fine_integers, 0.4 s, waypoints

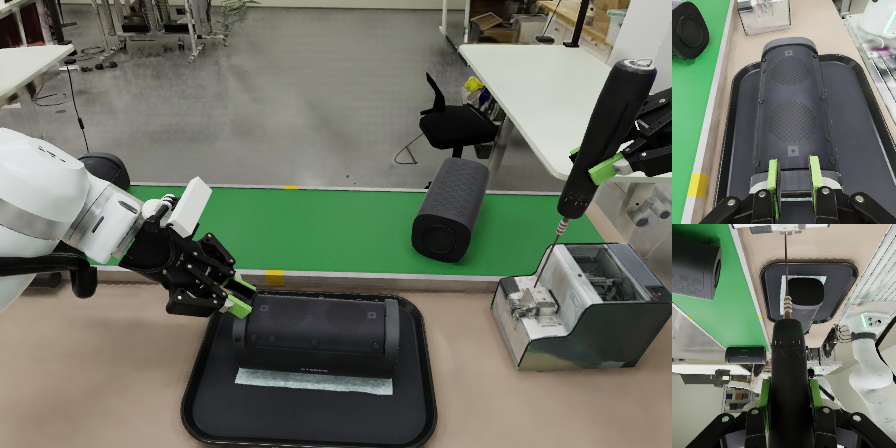R 395 -302 319, 0 77 -64, -100 0 0, 37. L 368 121 115, -6 -78 -63, -100 8 0, 30. Camera -51 -4 576, 79 -1 -62, 0 -100 1
39455,-30245,31938,-16997,17000,7938,3729,36812,12114,11485,16130,-17436,7679,2959

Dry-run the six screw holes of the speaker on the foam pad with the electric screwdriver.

39448,-31725,30988,-16995,16985,7998,43,36620,12304,10788,16190,-17527,7564,2972
